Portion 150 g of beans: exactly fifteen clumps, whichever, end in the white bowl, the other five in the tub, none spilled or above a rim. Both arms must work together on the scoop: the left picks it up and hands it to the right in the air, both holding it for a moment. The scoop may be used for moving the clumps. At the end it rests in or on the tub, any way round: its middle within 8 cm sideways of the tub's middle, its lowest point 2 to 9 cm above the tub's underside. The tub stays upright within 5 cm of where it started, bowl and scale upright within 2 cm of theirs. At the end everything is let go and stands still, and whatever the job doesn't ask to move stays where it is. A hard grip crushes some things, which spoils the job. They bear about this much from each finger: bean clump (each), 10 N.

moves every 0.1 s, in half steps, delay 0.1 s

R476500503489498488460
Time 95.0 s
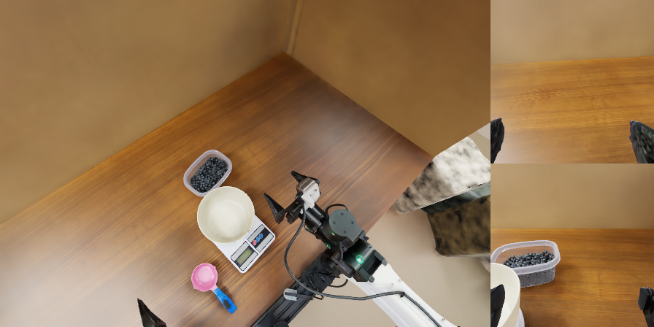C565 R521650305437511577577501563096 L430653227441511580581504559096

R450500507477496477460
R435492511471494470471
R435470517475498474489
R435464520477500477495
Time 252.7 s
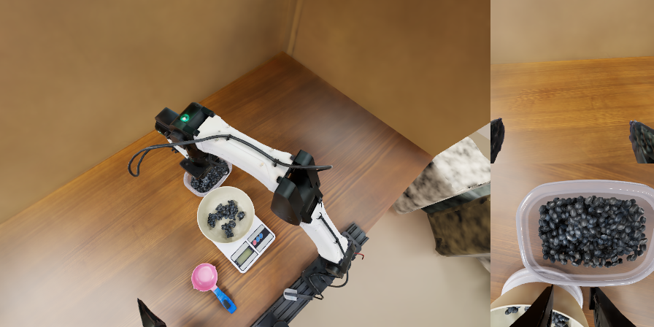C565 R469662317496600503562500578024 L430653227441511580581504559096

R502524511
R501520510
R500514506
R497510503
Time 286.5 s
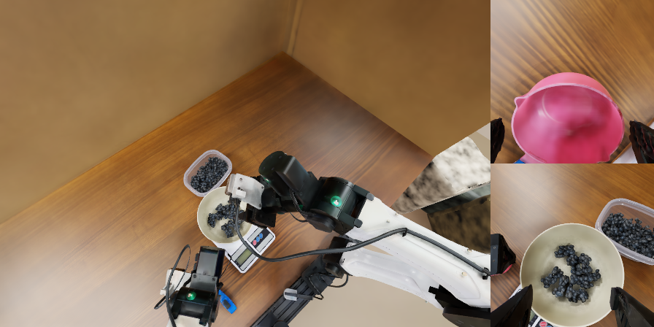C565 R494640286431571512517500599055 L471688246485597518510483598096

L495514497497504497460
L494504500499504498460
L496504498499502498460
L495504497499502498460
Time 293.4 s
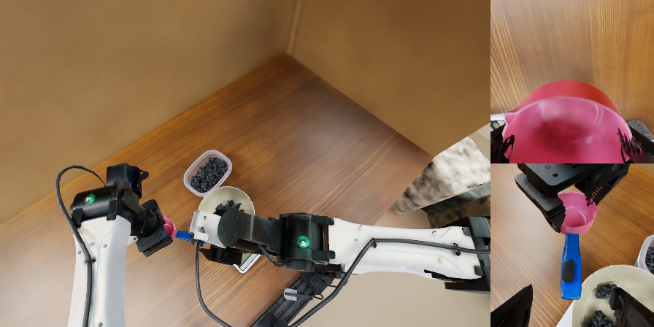C565 R472643268425565513516499599055 L445659273507600497448506585072

R485568498498502491500
R485562498499502493500
R486564499498502491500
R496560498498502491500
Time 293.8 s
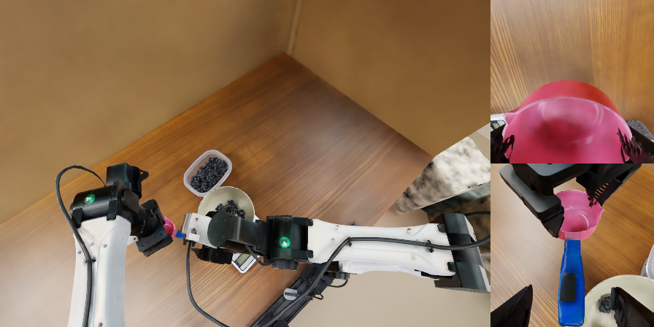C565 R468648269425565514516498599055 L445659273507600497448506585072

R496554498498502491500
R496550498498502491500
R496552498498502491500
R496548498498502491500
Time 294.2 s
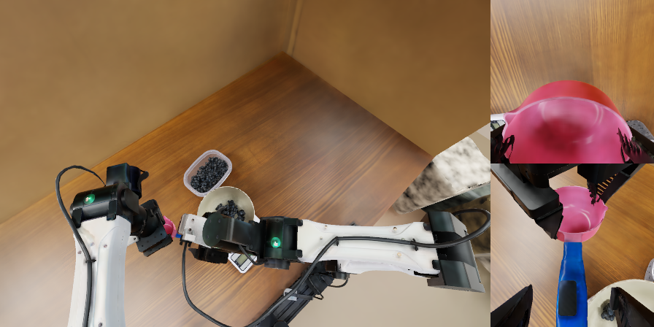C565 R466651269425565514517498599055 L445659273507600497448506585072

R496548498498502491500
R496548498498502491500
R499542498498502494500
R503536497498502494500
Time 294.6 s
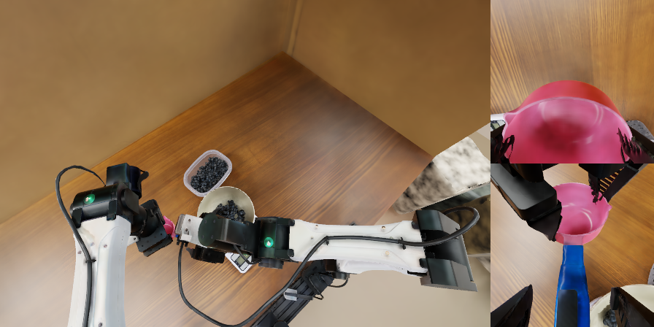C565 R464653269426565514517498599055 L445659273507600497448506585072

R506534498498502494500
R509536498498502491500
R509536498498502491500
R509536498498502491500
R509536498498502491500
R509536498498502491500
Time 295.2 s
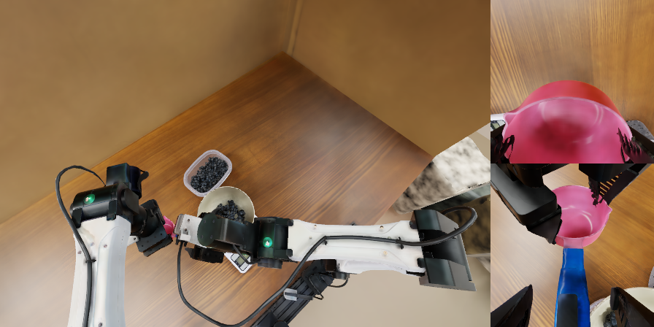C565 R464653269425565514517498599055 L445659273507600497448506585072

R509532498498502494500
R506520498
R502508496
R500504497
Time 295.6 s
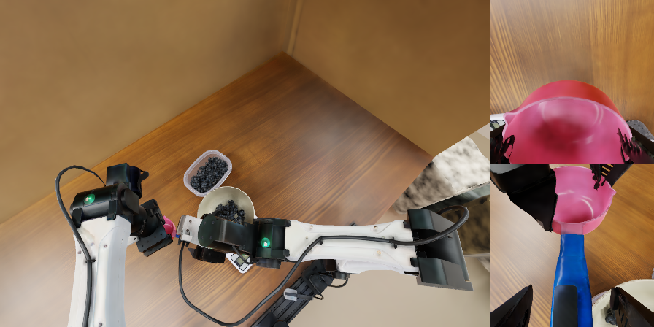C565 R465657269428568514518498598055 L445659273507600497448506585072

R500504497
R500504497
R500504497
R500504497
R500504497
R500504497
R502504499
R502504499
hold
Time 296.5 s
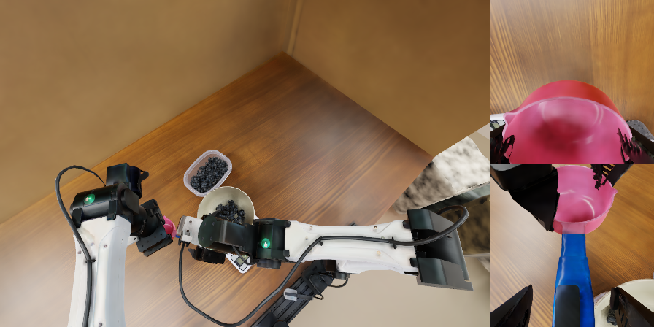C565 R465657269428568514518499598055 L445659273507600497448506585072

hold
hold
R500500500500500500460
R500500500500498500460
R500500500500498500466
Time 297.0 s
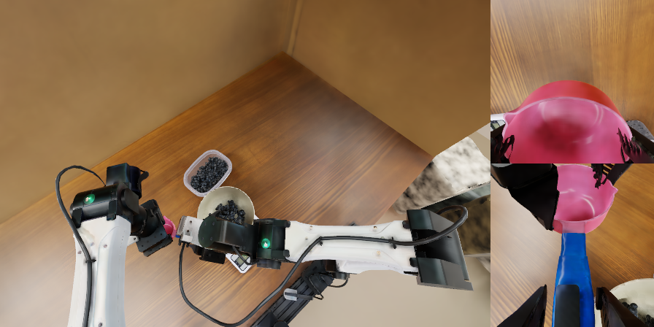C565 R465657269428567514518499598029 L445659273507600497448507585072

R499500498500498500476
R500500497500498500477
R499500498500498500477
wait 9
L501500502500500500525
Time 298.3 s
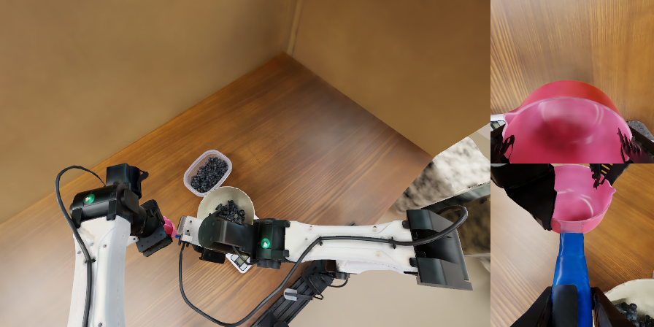C565 R465657269428567514518498598024 L445659273507600497448507585072

L501500502500500500525
L501500502500500500520
R500496500
R500496500
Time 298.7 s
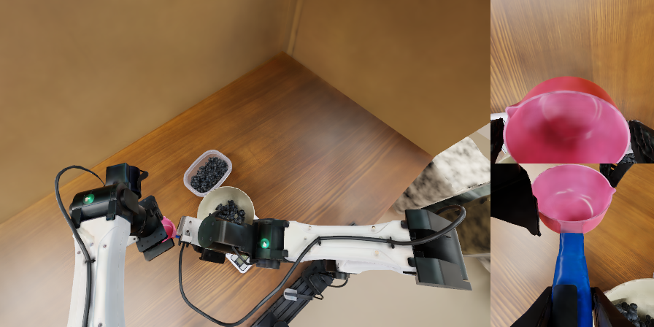C565 R465658269428568514518498598024 L445658273507600497448506585095

R500496500
R500496500 L489474496507502502500
R500496500 L478446493515502505500
R500496500 L466426482519502507500
R500496500 L458410470524502509500
R500496500 L468430475519504507500
